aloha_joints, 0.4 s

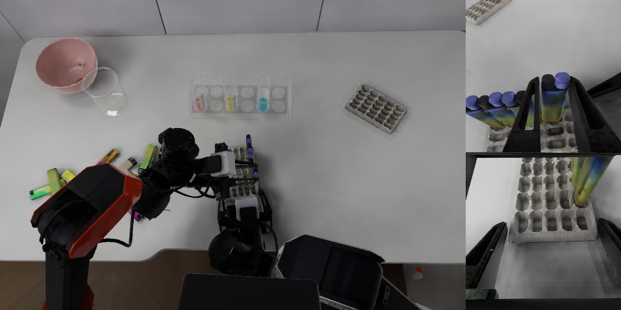R joints 69 127 -42 -51 -55 32, 277 10 14, 92 14 -36, 14 -99 -1, 77. L joints -33 121 -45 -53 -47 29, 308 -13 79, 12 -95 -28, -98 -7 -18, 22. Camera 8 -15 868, 40 5 -92, 3 -100 -4
[-0.571, 2.111, -0.789, -0.932, -0.812, 0.508, 0.23, 1.207, 2.222, -0.739, -0.889, -0.961, 0.562, 0.82]

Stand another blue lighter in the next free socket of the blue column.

[-0.548, 2.156, -0.773, -1.024, -0.863, 0.401, 0.00, 1.207, 2.219, -0.741, -0.866, -0.956, 0.561, 0.69]
